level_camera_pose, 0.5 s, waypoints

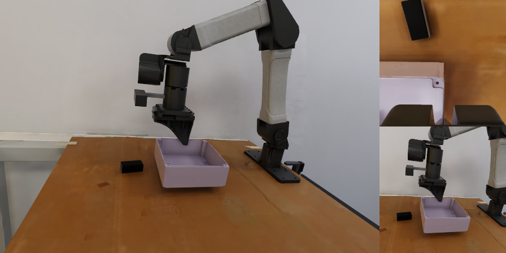R 18 203 560, 1 100 0, -27 0 96, 1. Camera 271, 4 28 96, 99 -14 0
R504551390501600500473500596001

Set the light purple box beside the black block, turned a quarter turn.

R512553382502600500518500598000
